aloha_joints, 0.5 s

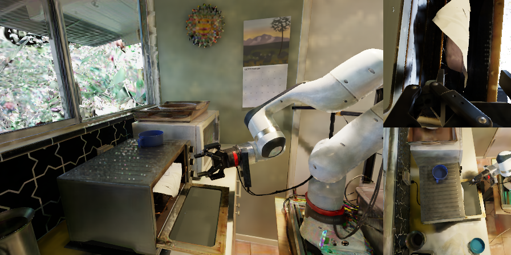R joints -19 -41 33 -172 147 128 -51, 453 138 201, 85 51 -15, 12 9 99, 76. Camera 224 762 512, 36 -91 -23, -93 -36 -3
[-0.332, -0.719, 0.568, -2.999, 2.572, 2.240, -0.889, 0.85]

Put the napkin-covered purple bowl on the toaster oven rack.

[-0.281, -0.789, 0.520, -3.034, 2.491, 2.296, -0.810, 0.85]
